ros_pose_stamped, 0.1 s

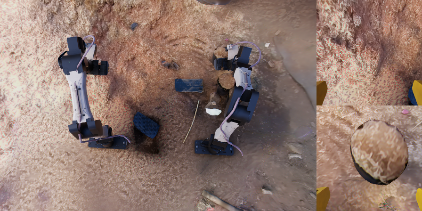R 458 -334 137, 66 15 -73, 21 -98 -1, 94. L 274 325 308, 46 -2 -89, -1 -100 1, 94. Camera -260 -5 1227, 37 2 -93, 6 -100 0
right_pose: {position: {x: 0.4578, y: -0.3344, z: 0.1366}, orientation: {x: -0.925, y: -0.097, z: -0.364, w: 0.043}}
right_gripper: {position: 0.0935}
left_pose: {position: {x: 0.2741, y: 0.3248, z: 0.3079}, orientation: {x: 0.972, y: -0.005, z: 0.236, w: 0.007}}
left_gripper: {position: 0.0940}

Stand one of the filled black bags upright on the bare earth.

right_pose: {position: {x: 0.4619, y: -0.3363, z: 0.1424}, orientation: {x: -0.923, y: -0.096, z: -0.372, w: 0.041}}
right_gripper: {position: 0.0940}
left_pose: {position: {x: 0.2741, y: 0.3248, z: 0.3080}, orientation: {x: 0.971, y: -0.004, z: 0.237, w: 0.007}}
